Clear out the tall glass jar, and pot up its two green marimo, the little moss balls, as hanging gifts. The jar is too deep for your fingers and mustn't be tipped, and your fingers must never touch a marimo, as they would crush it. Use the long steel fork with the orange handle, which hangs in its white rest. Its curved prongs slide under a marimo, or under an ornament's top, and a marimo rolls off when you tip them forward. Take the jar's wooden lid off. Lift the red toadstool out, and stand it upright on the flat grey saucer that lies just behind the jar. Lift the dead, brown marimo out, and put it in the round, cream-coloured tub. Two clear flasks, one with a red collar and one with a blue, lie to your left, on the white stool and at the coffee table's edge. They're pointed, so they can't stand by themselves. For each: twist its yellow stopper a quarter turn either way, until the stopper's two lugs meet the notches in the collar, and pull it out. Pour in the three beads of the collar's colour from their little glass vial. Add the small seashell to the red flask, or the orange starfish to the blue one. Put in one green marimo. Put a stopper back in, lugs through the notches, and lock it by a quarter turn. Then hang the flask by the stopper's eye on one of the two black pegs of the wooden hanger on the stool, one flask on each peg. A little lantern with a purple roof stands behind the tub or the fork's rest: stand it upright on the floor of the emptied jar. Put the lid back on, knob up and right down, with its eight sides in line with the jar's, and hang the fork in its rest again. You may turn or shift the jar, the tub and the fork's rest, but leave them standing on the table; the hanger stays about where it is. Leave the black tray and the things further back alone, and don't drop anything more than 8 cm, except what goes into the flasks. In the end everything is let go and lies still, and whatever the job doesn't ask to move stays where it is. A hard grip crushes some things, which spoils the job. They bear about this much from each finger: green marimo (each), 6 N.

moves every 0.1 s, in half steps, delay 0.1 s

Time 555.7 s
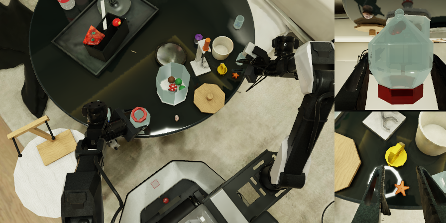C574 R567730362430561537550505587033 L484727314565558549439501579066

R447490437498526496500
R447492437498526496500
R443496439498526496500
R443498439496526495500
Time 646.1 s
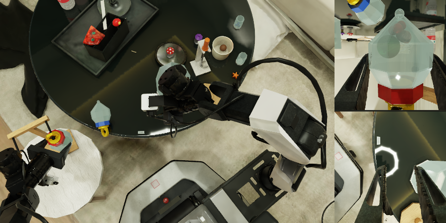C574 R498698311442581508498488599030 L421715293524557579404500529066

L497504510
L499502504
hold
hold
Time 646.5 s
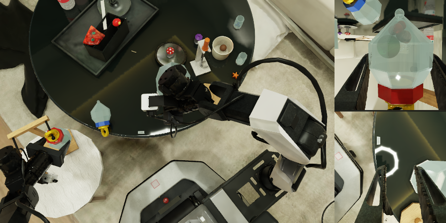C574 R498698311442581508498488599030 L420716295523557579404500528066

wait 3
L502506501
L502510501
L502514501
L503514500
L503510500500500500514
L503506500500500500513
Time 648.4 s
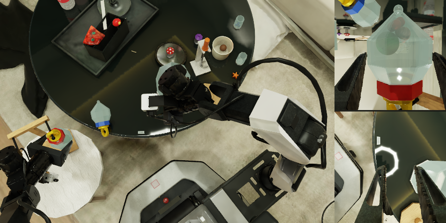C574 R498698311442581508498488599030 L420717295523557579404500528077

L492542471
L485540454
L476532439
L477518430500502507513
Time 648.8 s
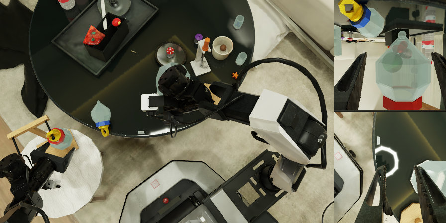C574 R498698311442581508498488599030 L420725289524557579404501528077

L481506428500506513513
L495496441502514521508
L505492451502518527500
L513492462503522530500
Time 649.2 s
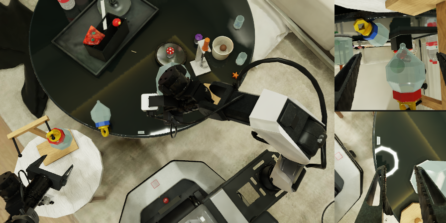C574 R498698311442581508498488599030 L418726278523559577407490536090

L517494465501522531500
L519496472500520530500
L524494475500520530500
L530492483500524530500
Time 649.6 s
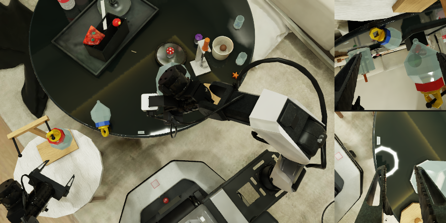C574 R498698311442581508498488599030 L421725272521563574418470549090

L532492487500524530500
L533494493501524531500
L536494495501524531500
L537496501501524531500
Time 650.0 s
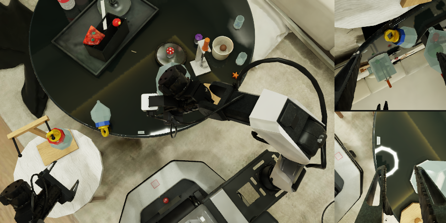C574 R498698311442581508498488599030 L427725269519568571436454562090

L535492507503524530500
L537494511503524530500
L536494512501524531500
L538494516501524531500
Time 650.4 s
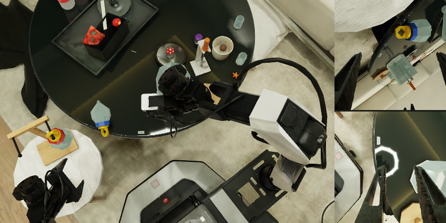C574 R498698311442581508498488599030 L434724270515571568458442570090

L536494519501524531500
L536494522503526532500
L534494525504526531500
L534494528503524530500
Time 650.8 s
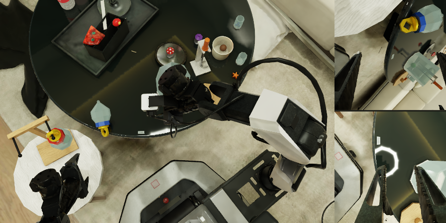C574 R498698311442581508498488599030 L440724274510574567485435574090

L531496531501524531500
L532500534501526531500
L529502535500524530500
L526504535500524530500
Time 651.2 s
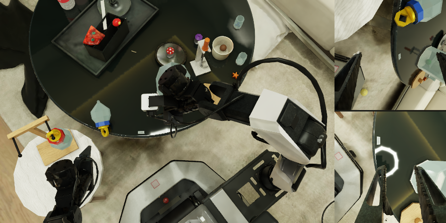C574 R498698311442581508498488599030 L446723279505575566512433574090

L525502536501524531500
L521504538503524530500
L520504540503524530500
L517506540501524531500
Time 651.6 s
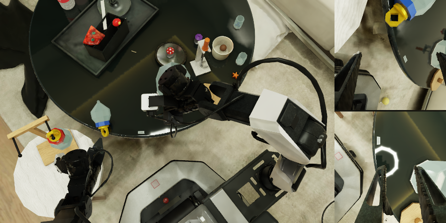C574 R498698311442581508498488599030 L450723286500574567538438569090

L516506542500524530500
L513508542500524530500
L509508544501522531500
L505510544501522531500
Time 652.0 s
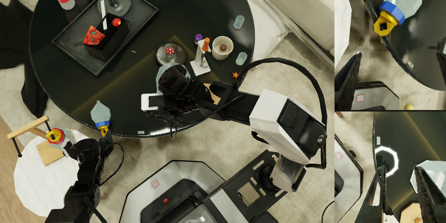C574 R498698311442581508498488599030 L453724294495573568562449560090

L503510545501524531500
L498512546500524530500
L496512545500522530500
L491514546503522530500
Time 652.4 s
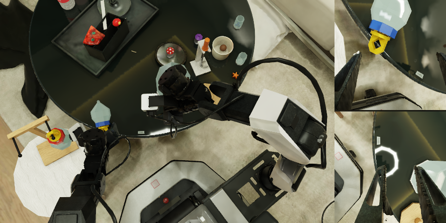C574 R498698311442581508498488599030 L453726302490571570580465548090

L488514546503524530500
L483516542501520528500
L481510538502516524500
L481508531503514520500
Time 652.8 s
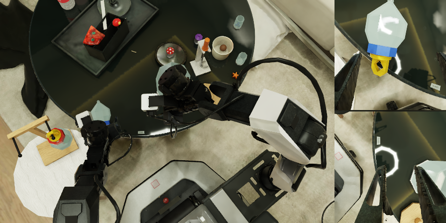C574 R498698311442581508498488599030 L452728309487569572592481535090

L481508526501510516500
L481508518500506513500
L482504517502506511500
L485504514501506508500
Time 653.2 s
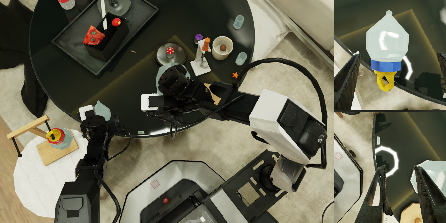C574 R498698311442581508498488599030 L450730315486566573596491526090

L482506514501504508500
L484504515501504508500
L486504512501504508500
L488502506
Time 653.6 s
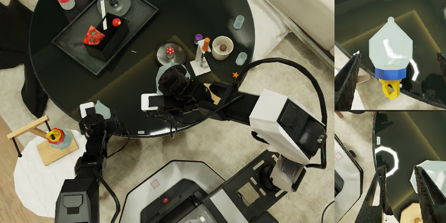C574 R498698311442581508498488599030 L448731317485565574598498522090

L492502501
L492500501
L492500501
L493500500
L494500501
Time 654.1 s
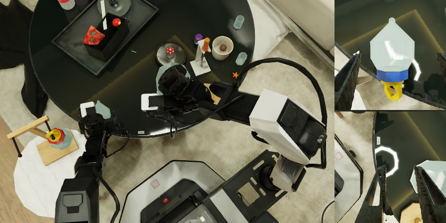C574 R498698311442581508498488599030 L448731317484565574598499521090

hold
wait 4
L495522504
L491544508
L488558509
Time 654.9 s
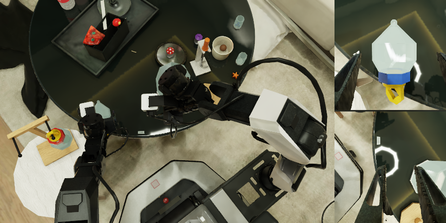C574 R498698311442581508498488599030 L447733318484564575598499521090

L490556510
L494534515
L495518516
L499508512
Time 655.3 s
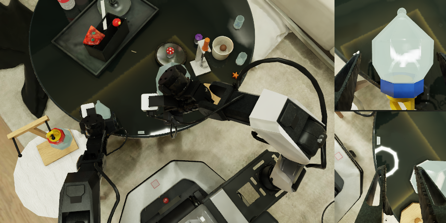C574 R498698311442581508498488599030 L445742320483565574598500522090

L500504507
L502504501498498499462
L501502498498500499462
L503500500498500499474
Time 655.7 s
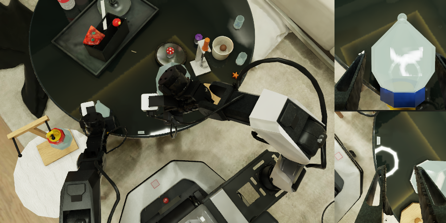C574 R498698311442581508498488599030 L444742322483564575598500522078

L503500500498500499487
L503500500500500500487
L503500500500500500487
L503472500500500497490
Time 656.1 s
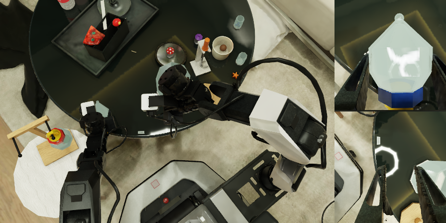C574 R498698311442581508498488599030 L445742322484565574598500522066

L503440500500498497490
L504418501501496496490
L513426510506488485490
L521452508505480474490
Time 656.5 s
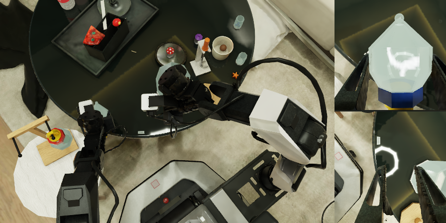C574 R498698311442581508498488599030 L445736320484568571597496525066

L528480503500480470490
L532488501497480470490
L530486503500480470490
L530486503500480470490
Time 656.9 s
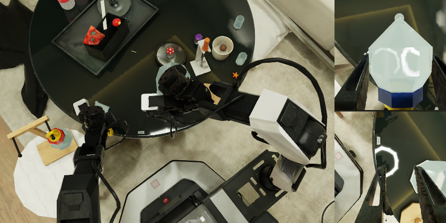C574 R498698311442581508498488599030 L448734320486572568590480539066

L529488502499480469490
L529486505499478469490
L529486505500478470490
L530486503500480470490
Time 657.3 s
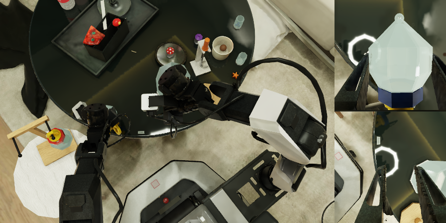C574 R498698311442581508498488599030 L453733319493577564573461556066

L532488501500480470490
L529488502499478469490
L530488503499480469490
L530488503500480470490
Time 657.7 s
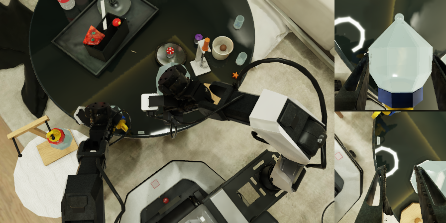C574 R498698311442581508498488599030 L458733318500579561553448567066

L529488502500478470490
L530488500499478469490
L530488500499480469490
L530484503500480470490
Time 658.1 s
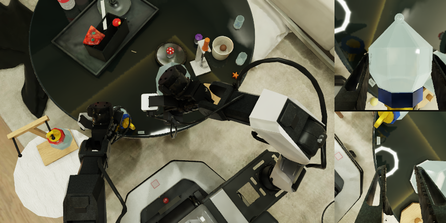C574 R498698311442581508498488599030 L463733317507580559531442575066

L529486502500478470490
L530486500500478470490
L532484501501480468490
L530482503501480468490
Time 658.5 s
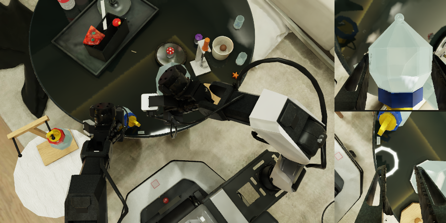C574 R498698311442581508498488599030 L468733316515580559501440580066

L530482503501480468490
L529484502501480468490
L530484500500478470490
L530484500500478470490
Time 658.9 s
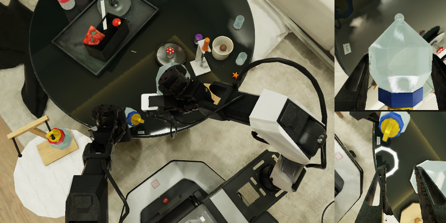C574 R498698311442581508498488599030 L473733316523577560475445580066

L532482501501480468490
L532482501501480468490
R490516500 L527484501502482471490
R483526500 L526484502501484476490
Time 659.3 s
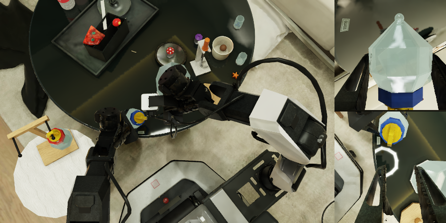C574 R498698311442581509498488599030 L477733315529573562451456575066

R481534498 L520484503502488481490
R491526496 L515484504503494490490
R491520498 L515484504504496491490
R491518498 L514482505506494489490
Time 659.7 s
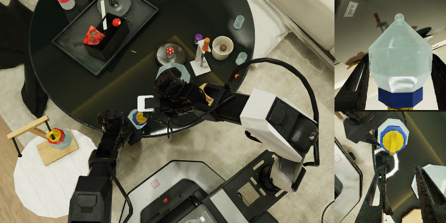C574 R495702311442581508498488599030 L480733314532570563440463571066

R490518500 L515484504503494490490
R491520498 L513484502503494490490
R491518498 L514482505504496491490
R492518497 L512482504504496491490
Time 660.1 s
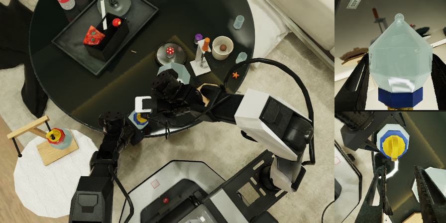C574 R493704311442581508498488599030 L481733314534568565434468568066

R494516498 L512482504503496492490
R498512499 L509484504504498495490
R501508498 L508484506
R501504498 L506484505
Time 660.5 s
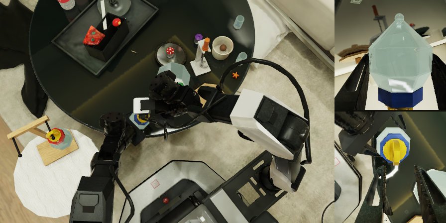C574 R492706311442581508498488599030 L482733314534568565431471567066

L506484505
L506484505
L506486505
L502492504
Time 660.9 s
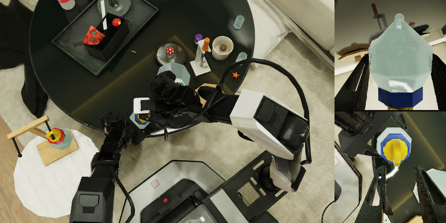C574 R492706311442581508498488599030 L483732314535567566431470566066

L500496503
hold
hold
hold
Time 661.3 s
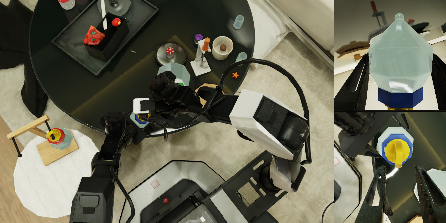C574 R492706311442581508498488599030 L483731315535566567431470566066

hold
R482524504500502497500
R468540506498502496500
R469540504
R479530504
R481522506
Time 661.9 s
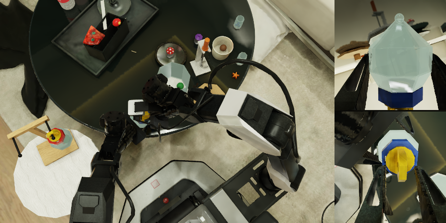C574 R488713311445583508498490599030 L483731315535566567431470566066

R484514505
R489510502
R494502501500500500471
R496498502499500502471
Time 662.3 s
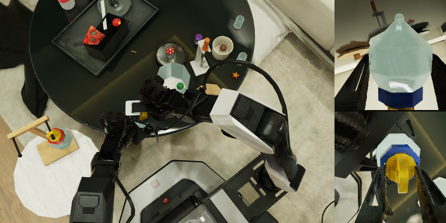C574 R486716312445583508499490599030 L483731315535566567431470566066

R496496502500500503483
R498498503500500500493
R499496502500500500493
R498496503502500501493
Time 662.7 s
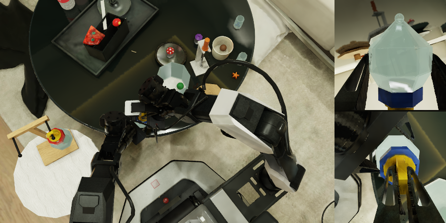C574 R485716312444583508499490599008 L483731315535566566431470566066

R499496502495514504493
R500500500490530503493
R500500500490534503493
R500498500490534503493
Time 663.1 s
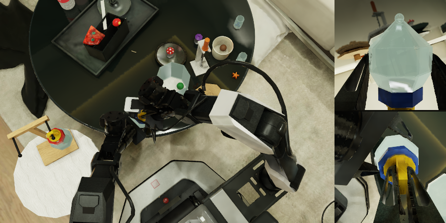C574 R485716312445583511513495599008 L483731315535566567431470566066

R500500500489534504493
R500500500489534504493
R500498500490534503493
R501500498490534503493
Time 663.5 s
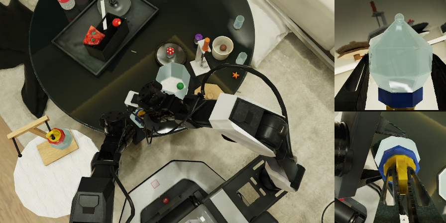C574 R485716313446582517534503594008 L483731315535566567431470566066

R501500498490534503493
R501498498489534504493
R500498500489534504493
R500500500489534502493
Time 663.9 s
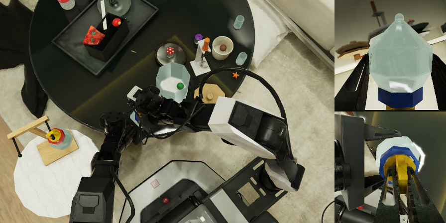C574 R485716313449583525559513580008 L483731315535566567431470566066

R498500499489534502493
R497498498490534503493
R498498499490534503493
R498498499489532504493
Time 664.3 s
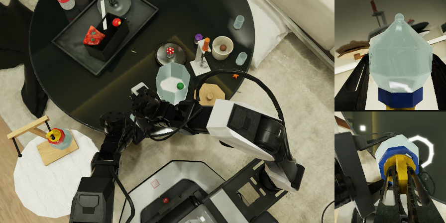C574 R486715313454584530577520560008 L483731315535566567431470566066

R497498500489534504493
R497498500490534503493
R498500499489534502493
R498500499488534503493
